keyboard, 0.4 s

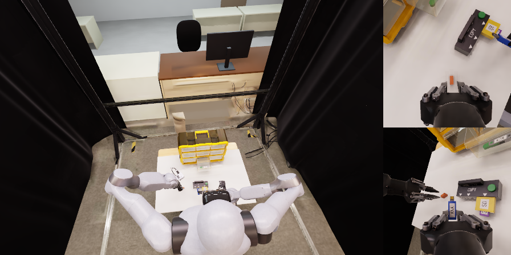R 22 1290 395, -71 64 28, 70 66 27, 19. L -121 1340 446, 21 97 15, 57 0 -82, 26. Camera 1383, -2 78 63, 100 3 0

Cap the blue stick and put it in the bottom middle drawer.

R> x13 L> d4 f16 w2
